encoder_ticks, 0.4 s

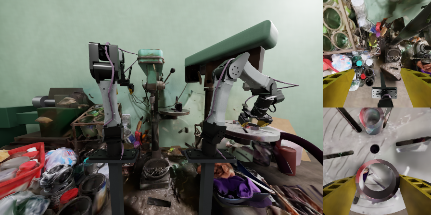R joints -77 99 73 -52 -23 -64, 145 -548 478, 43 -9 -90, -18 -98 1, 79. L joints 13 78 98 -83 5 11, 276 272 680, 46 2 -89, 3 -100 -1, 94. Camera -416 2 655, 99 0 -12, 0 -100 0
1177,3174,2874,1456,1786,1322,79,2199,2930,3158,1103,2105,2171,94

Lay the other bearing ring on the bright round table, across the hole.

1176,3178,2878,1443,1764,1320,55,2199,2930,3158,1103,2105,2171,94
